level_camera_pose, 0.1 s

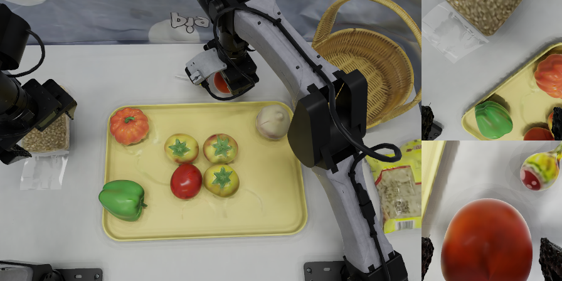R 50 677 384, 0 100 -1, -47 1 88, 84. L -280 550 200, 1 100 0, 67 0 74, 94. Camera 721, 1 95 32, 100 -1 0
R513669346500600499453501588084 L430637300501600500567500574094

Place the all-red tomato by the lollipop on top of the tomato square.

R513672347501600499454501589084
